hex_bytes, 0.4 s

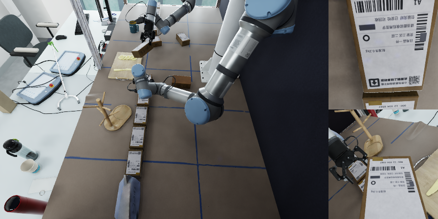R -130 793 1155, -16 66 -74, -70 45 55, 85. L -132 922 864, 2 88 48, -100 0 4, 87. Camera 1003, 1 82 57, 100 -1 0

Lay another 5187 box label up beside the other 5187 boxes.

5F38F0A2987F7733BB7E9800800800800800800000
